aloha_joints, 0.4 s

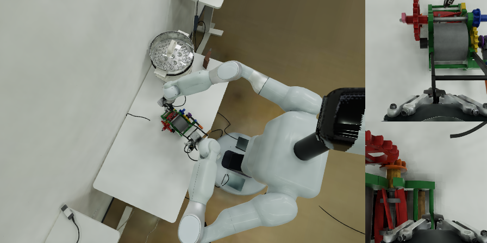R joints 19 76 -93 43 64 -32 -39, 642 -100 24, 11 22 -97, 90 -43 1, 7. L joints -23 -50 78 -121 -133 20 -64, 410 53 162, 36 -14 -92, -42 -91 -3, 6. Camera 390 213 1336, 9 -21 -97, -93 -37 0
[-0.404, -0.875, 1.353, -2.112, -2.320, 0.356, -1.117, 0.06, 0.335, 1.324, -1.616, 0.746, 1.109, -0.551, -0.682, 0.08]

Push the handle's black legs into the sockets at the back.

[-0.420, -0.882, 1.348, -2.122, -2.370, 0.353, -1.157, 0.00, 0.334, 1.326, -1.617, 0.740, 1.107, -0.550, -0.699, 0.00]
